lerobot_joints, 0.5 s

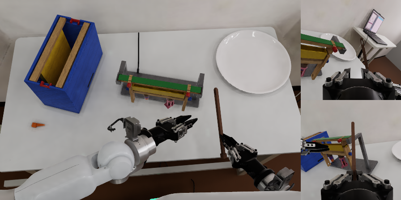R joints -103 62 43 116 38 -11 -25, 377 -216 171, 81 49 -33, 41 -87 -28, 10. L joints 30 -48 39 -117 -80 11 -17, 420 -111 225, 48 -80 -36, -58 -60 55, 28. Camera 108 26 1081, 40 -1 -91, -2 -100 0
{"right_j1.pos": -103.0, "right_j2.pos": 62.3, "right_j3.pos": 42.7, "right_j4.pos": 116.1, "right_j5.pos": 38.3, "right_j6.pos": -11.2, "right_j7.pos": -25.2, "right_grip.pos": 11, "left_j1.pos": 30.0, "left_j2.pos": -48.3, "left_j3.pos": 39.2, "left_j4.pos": -116.8, "left_j5.pos": -80.4, "left_j6.pos": 10.5, "left_j7.pos": -16.8, "left_grip.pos": 31}

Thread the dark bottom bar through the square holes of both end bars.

{"right_j1.pos": -101.8, "right_j2.pos": 66.7, "right_j3.pos": 39.9, "right_j4.pos": 117.8, "right_j5.pos": 38.5, "right_j6.pos": -9.4, "right_j7.pos": -23.1, "right_grip.pos": 0, "left_j1.pos": 28.0, "left_j2.pos": -49.0, "left_j3.pos": 38.2, "left_j4.pos": -116.3, "left_j5.pos": -85.2, "left_j6.pos": 14.1, "left_j7.pos": -14.1, "left_grip.pos": 30}
